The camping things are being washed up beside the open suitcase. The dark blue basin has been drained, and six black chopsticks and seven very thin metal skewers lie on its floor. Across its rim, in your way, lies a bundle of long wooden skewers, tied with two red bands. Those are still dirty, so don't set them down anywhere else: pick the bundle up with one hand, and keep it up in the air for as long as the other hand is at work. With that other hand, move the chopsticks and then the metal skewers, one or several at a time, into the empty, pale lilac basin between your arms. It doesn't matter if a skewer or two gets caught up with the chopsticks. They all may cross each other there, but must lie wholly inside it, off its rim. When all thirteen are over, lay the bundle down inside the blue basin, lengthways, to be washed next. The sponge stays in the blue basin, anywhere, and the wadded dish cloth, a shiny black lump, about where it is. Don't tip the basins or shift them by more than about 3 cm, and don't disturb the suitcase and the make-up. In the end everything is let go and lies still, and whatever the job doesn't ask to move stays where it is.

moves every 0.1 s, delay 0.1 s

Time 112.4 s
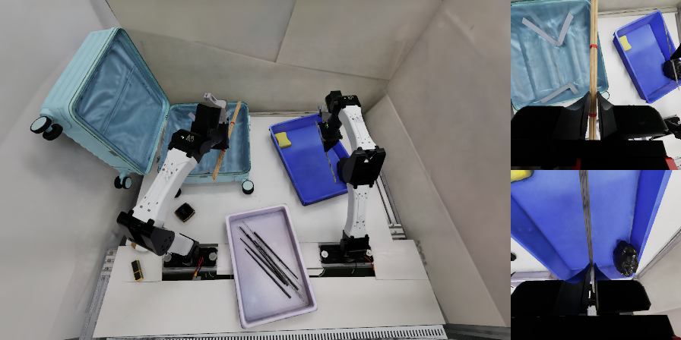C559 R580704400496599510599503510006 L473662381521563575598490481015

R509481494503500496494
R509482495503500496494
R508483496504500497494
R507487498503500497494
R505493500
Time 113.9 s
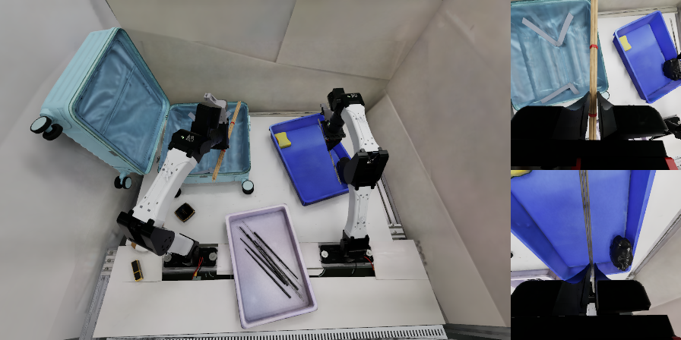C559 R581699398499599512599500511006 L473662381521563575598490481015

hold
R489501489500499501494
R479500479500497501494
R464499464500494501494
R451489459504492501494
R445483457507492502494
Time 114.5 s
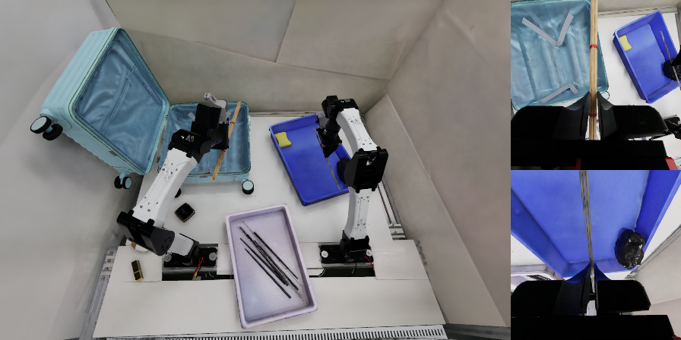C559 R576704389499600504599500517006 L473662381521563575598490481015

R445484457508494502494
R449489456506495502494
R450494456504496501494
R451496455503496501494
R451496454503497501494
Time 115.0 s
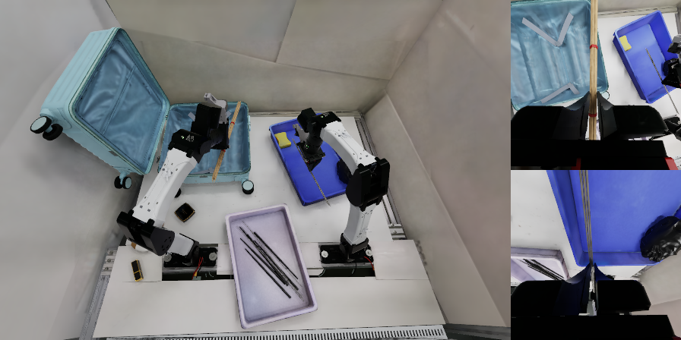C559 R555701371498600506595500532006 L473662381521563575598490481015

R453496451503497501494
R455495449503497501494
R457496446503497501494
R460498445503497501494
R464499443503497502494
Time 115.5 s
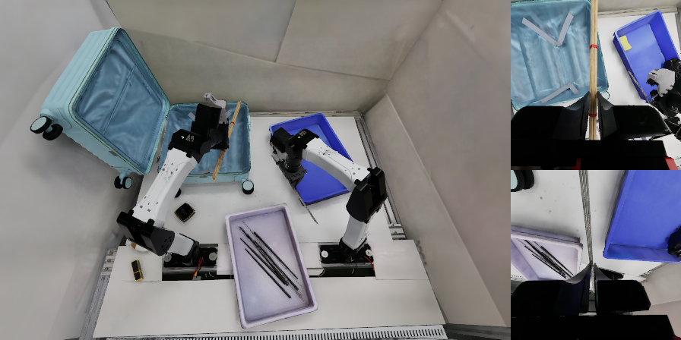C559 R535701350498600506590499545006 L473662381521563575598490481015

R467500442503497502494
R471500440503497502494
R473501439502497502494
R477502437502497502494
R480503436502497502494
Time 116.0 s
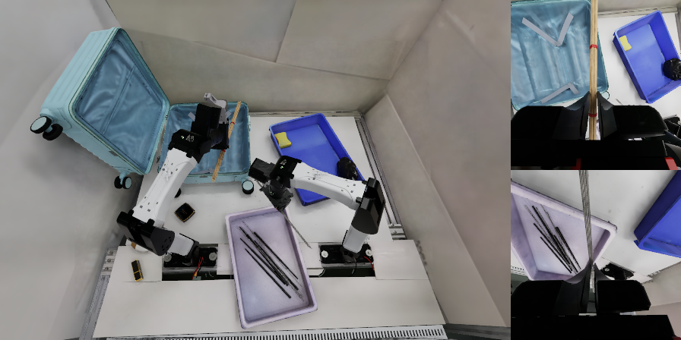C559 R523702328498600506583499556006 L473662381521563575598490481015

R482504435502497502494
R483503436502497503494
R484510439502498503494
R485518441502499502494
R489535457502501502494
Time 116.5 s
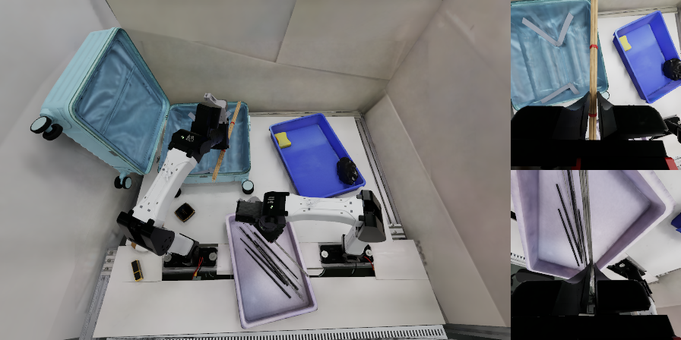C559 R514705298496600506574499568006 L473662381521563575598490481015

R491550472502502501494
R494558490502505501494
R493556499502505502494
R492545502502505504494
R490536502502504505494
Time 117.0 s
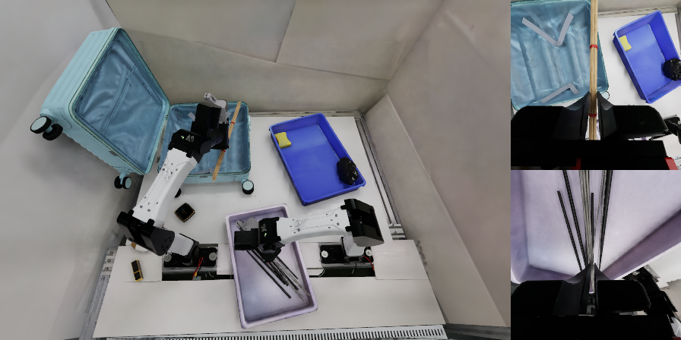C559 R514720288499600506572497569006 L473662381521563575598490481015

R491526502502503505494
R494520502502503503494
R497513502501503502520
R499508502501503501520
R502506502501503501518
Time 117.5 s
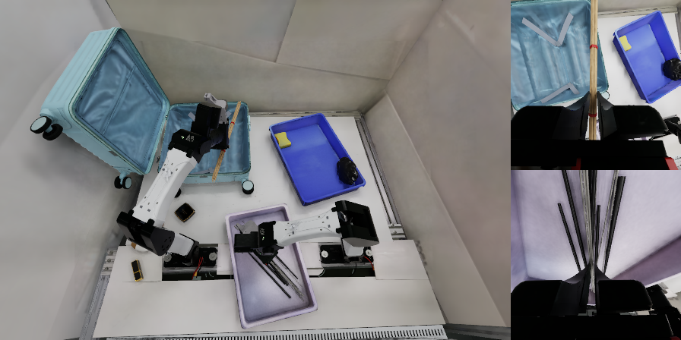C559 R511729289495600506573500569016 L473662381521563575598490481015

R503506501
R504506501
R504505501
R504504502
R502488502
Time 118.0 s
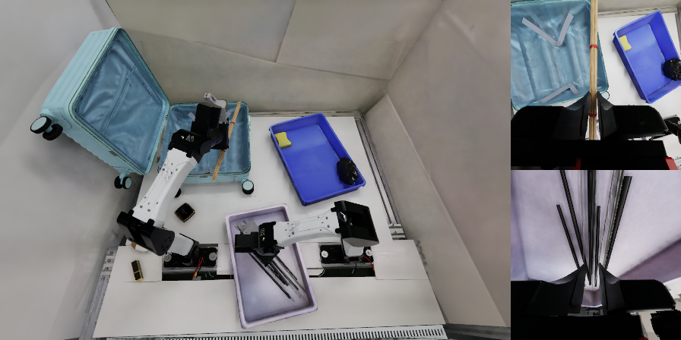C559 R511731289495600506574500568025 L473662381521563575598490481015

R500473501
R500452500
R498433499
R510427493502498503500
R527431487503496502500
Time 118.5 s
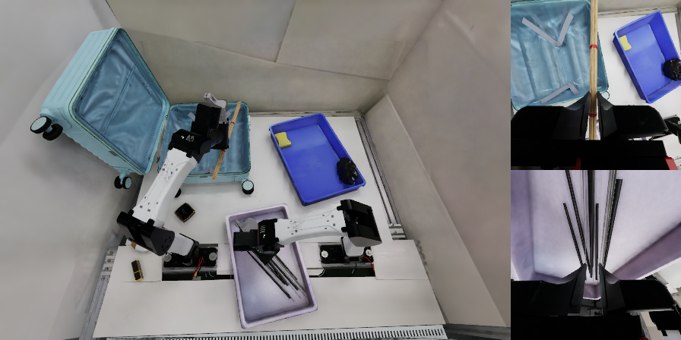C559 R510721289493600507575500566025 L473662381521563575598490481015

R549448477504494500500
R559460471504493500500
R562470471504494501500
R564478473505495500500
R553483479505496500500
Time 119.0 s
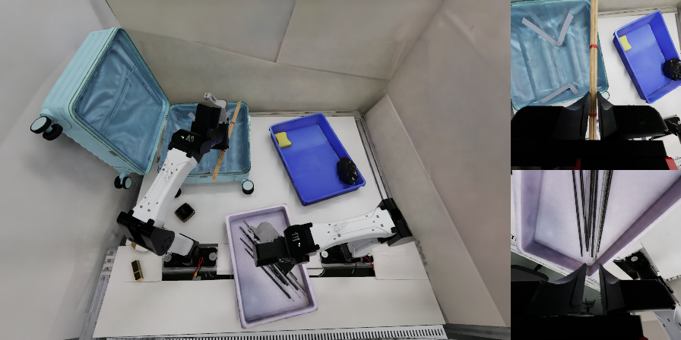C559 R525703278486599510568503573025 L473662381521563575598490481015

R544486483505498500500
R528492493504500499500
R517497500503502498500
R509499504503502498500
R507500505502501498500
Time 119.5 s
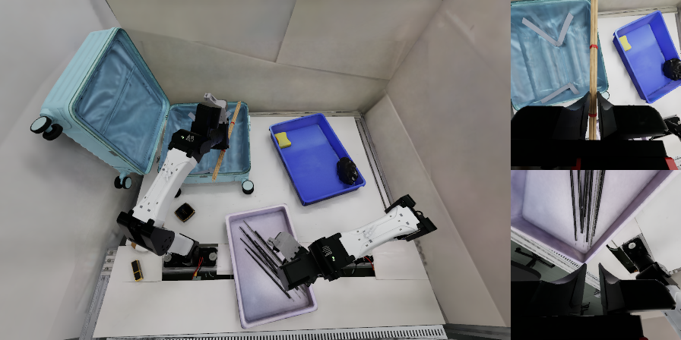C559 R537699272483598512565502576025 L473662381521563575598490481015

R506499504
R506499504
R505499503
R504499502
R502499502
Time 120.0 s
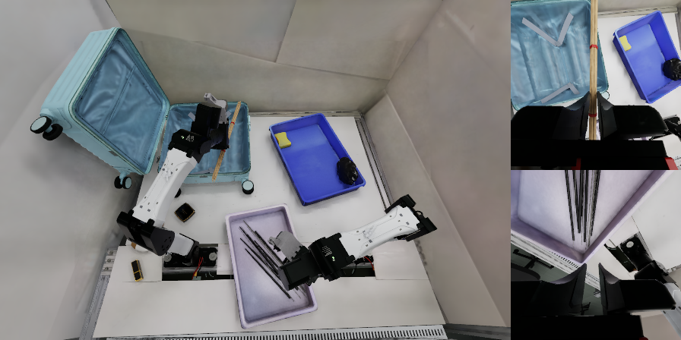C559 R538699273485598513565500576025 L473662381521563575598490481015

hold
hold
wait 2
L514504503500498498490
L529507506499497495490
L548513511499495492490
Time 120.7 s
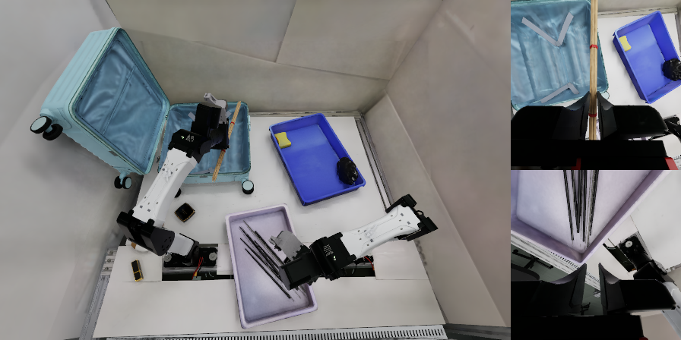C559 R539698273485598513565500576025 L474662380521563575598489482015

L563516516499493489490
L569515521500490487490
L569510523501488485490
L568505525503487484490
L568504525504486483490
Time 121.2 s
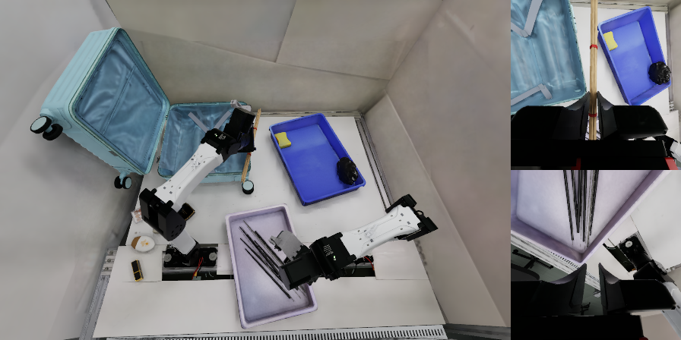C559 R539698273485598513565500576025 L495672383525566571597480485015

L568507524505486483490
L568510523504487483490
L567513523504487484490
L567513523504487484490
L566515523505487484490
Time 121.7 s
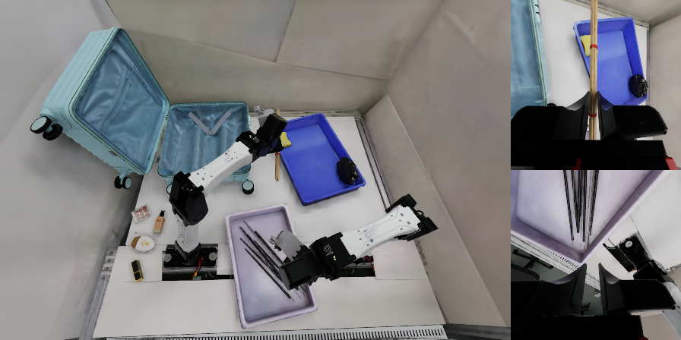C559 R539698273485598513565499576025 L525681390527562573593464496015

L566517521505488484490
L565519520505488484490
L565520520505488484490
L563521520505488485490
L561523519504489486490
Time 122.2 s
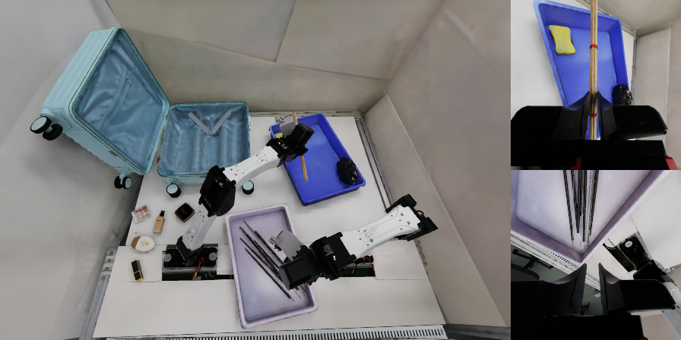C559 R539698273485598513565499576025 L550694396529557577586450505015

L550530515504490490490
L539538512503491494490
L522545507502493500490
L512545506502494503490
L504542504502495505490
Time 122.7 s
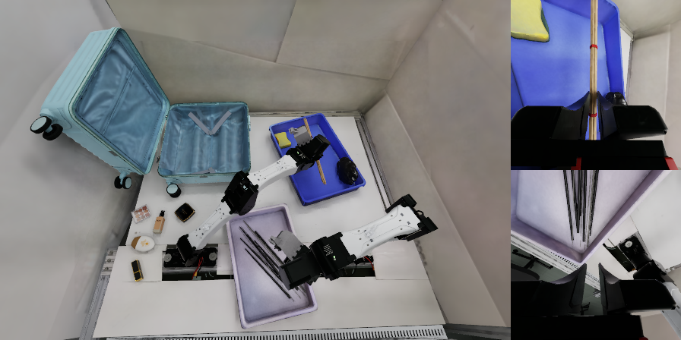C559 R539698273485598513565499576025 L568711400528554579582443510015

L502536504503496505490
L502530503504496505490
L502529502503497505490
L501527501503498506490
L501524501503498505490
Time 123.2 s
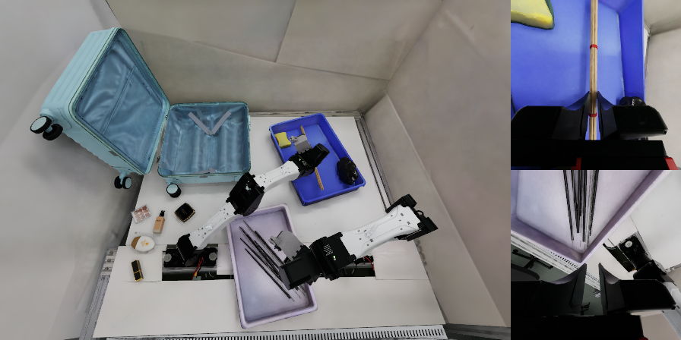C559 R539698273485598513565499576025 L568725401523556579585448513015

L501515501504498504490
L501508501504499503490
L500507501503499504490
L499506500502499504490
L499506500502499504516
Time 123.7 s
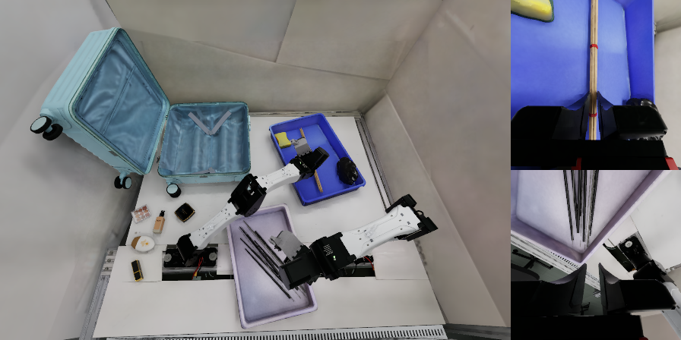C559 R539698273485598513565499576025 L568729401522556580585449512015

L498505499502499504516
L498505499502499504515
L498505499502499504500
L499505499502499503500
L499505499
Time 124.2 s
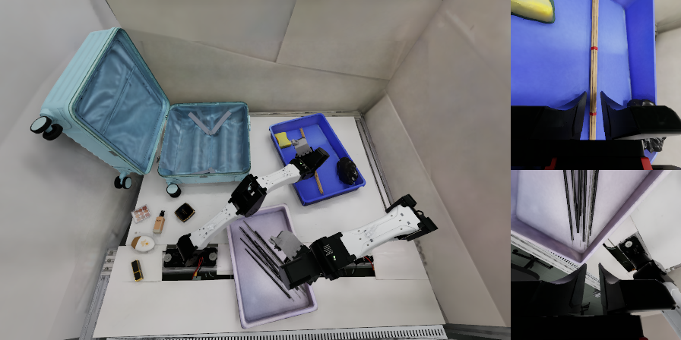C559 R539698273485598513565499576025 L568730402520555581586450512029

L500502499
L498487492
L496475485
L493456477
L492436470
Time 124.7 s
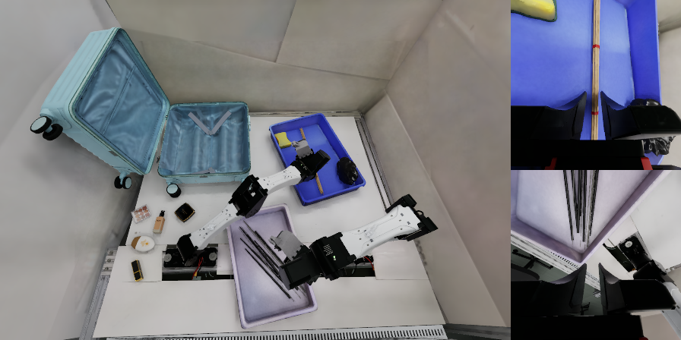C559 R539698273485598513565499576025 L568731400518555582587453512029

L492416472
L491404477500499496500
L489413483500498497500
L487425487499497498500
L485453489498498500500
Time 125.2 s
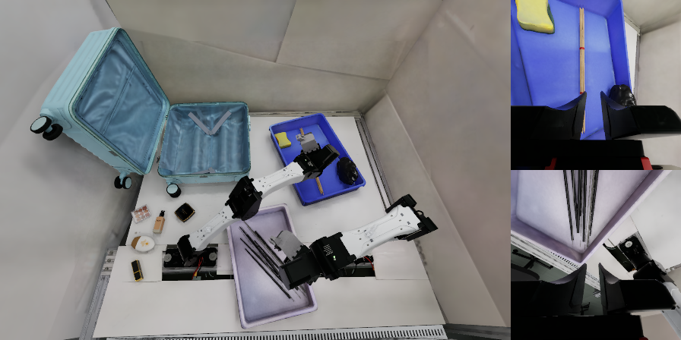C559 R539698273485598513565499576025 L569707392521553582587451509029

L485477490497498502500
L487503491495499505500
L489505492495499504500
L492500494496499502500
L494498496497499500500
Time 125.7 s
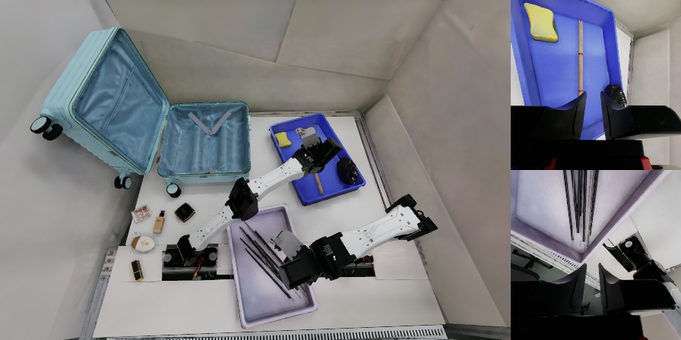C559 R539698273485598513565499576025 L567699390520553582587452510029

L496495497
L498495498
L498495499
L499494499
L499494499
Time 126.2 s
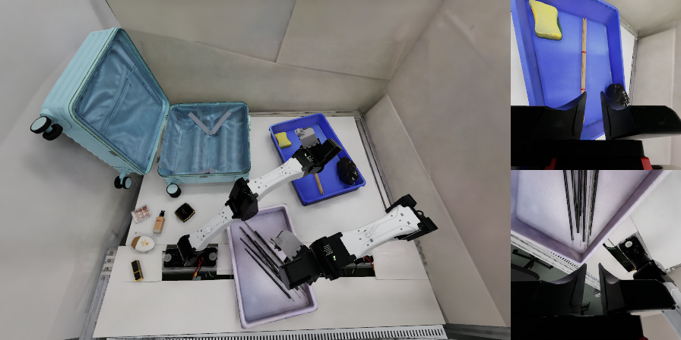C559 R539698273485598513565499576025 L566700389518556581587453513029

L500492499
L501491500
L502492500
L502496501
L502498501
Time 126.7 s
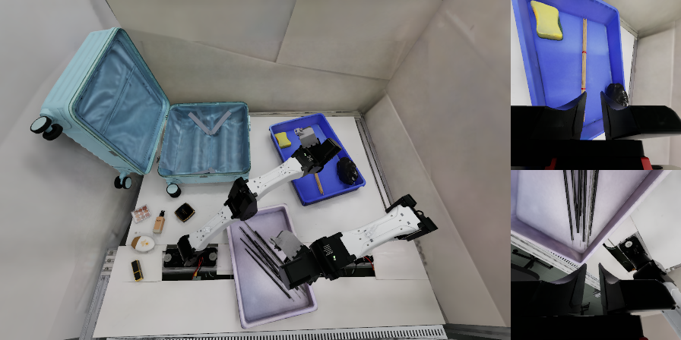C559 R539698273485598513565499576025 L565698389518556581587453513030

L502498501
L501498501
L501498502
L501498501
L501498501
L501498501
L501498501
hold
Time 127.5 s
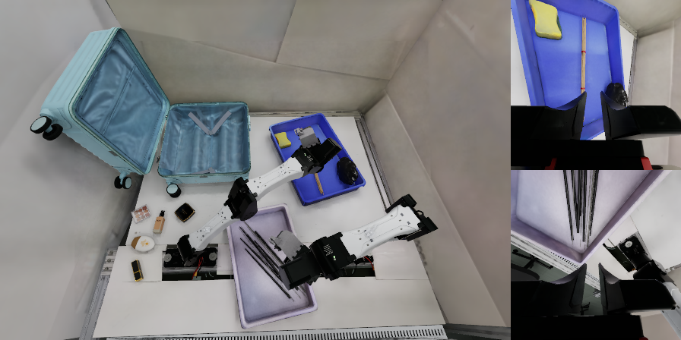C559 R539698273485598513565499576025 L565698389519556581587452512030

hold
hold
hold
hold
hold
hold
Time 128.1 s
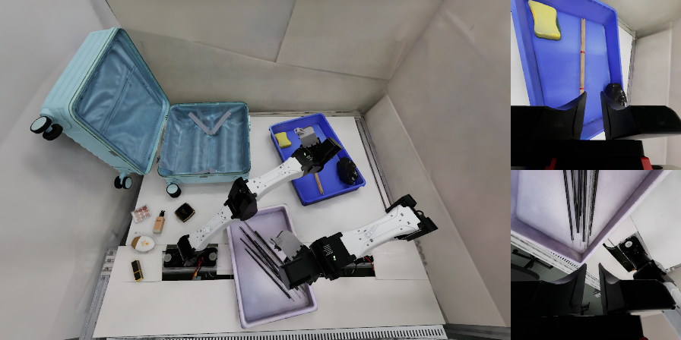C559 R539698273485598513565499576025 L566697389519555581587452512030

L499502501
L499502501
L500502501
L500502500
L500502500
L499505500
L499505500
L499505500
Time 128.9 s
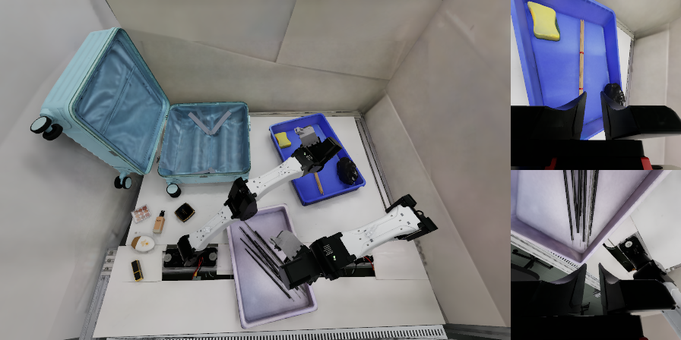C559 R539698273485598513565499576025 L566696389520555581586451512030

L499505500
L499505500
L499505500
L499505499
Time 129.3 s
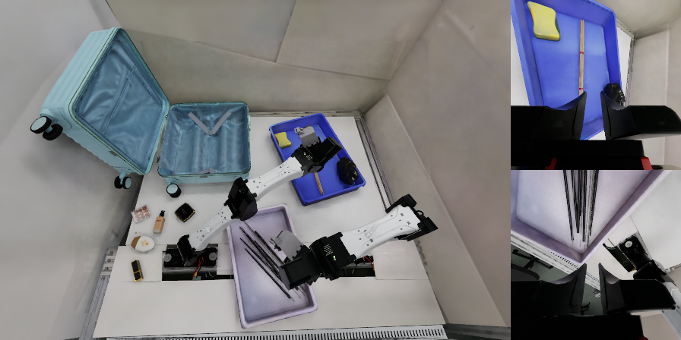C559 R539698273485598513565499576025 L566696389520555581586451512030

done
